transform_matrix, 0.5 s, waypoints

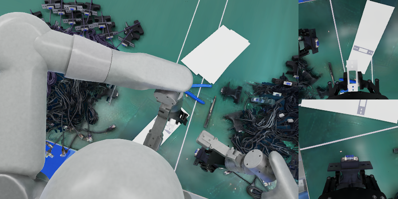R 284 -165 66, 8 49 -87, 98 -20 -2, 41. L 346 -18 191, -1 -11 -99, 11 99 -11, 22. Camera 73 -26 1044, 34 12 -93, 32 -95 0
right matrix: 0.181 0.980 0.082 0.284 0.849 -0.198 0.490 -0.165 0.496 -0.019 -0.868 0.066; gripper: 0.041
left matrix: -0.994 0.112 -0.009 0.346 0.112 0.987 -0.112 -0.018 -0.003 -0.112 -0.994 0.191; gripper: 0.022

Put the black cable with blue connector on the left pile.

right matrix: 0.088 0.988 0.123 0.304 0.476 -0.151 0.866 -0.135 0.875 -0.018 -0.484 0.083; gripper: 0.000
left matrix: -0.993 0.114 -0.009 0.326 0.114 0.987 -0.111 -0.081 -0.004 -0.111 -0.994 0.182; gripper: 0.010
